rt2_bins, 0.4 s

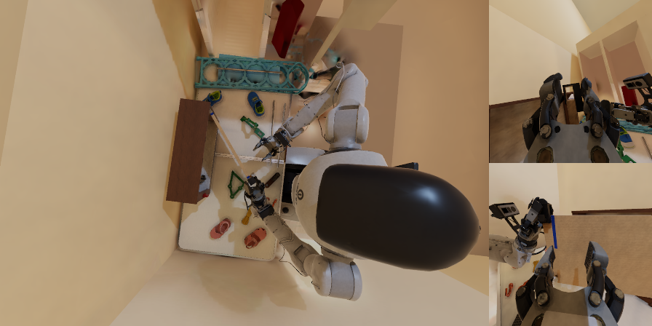R 265 -140 274, 66 68 31, 71 -70 0, 60. L 281 -9 355, 27 -56 78, -79 -60 -15, 33. Camera 323 -55 1189, 1 -4 -100, -99 -12 0

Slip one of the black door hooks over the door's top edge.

0 128 128 128 128 128 128 128 129 127 124 127 127 128 230
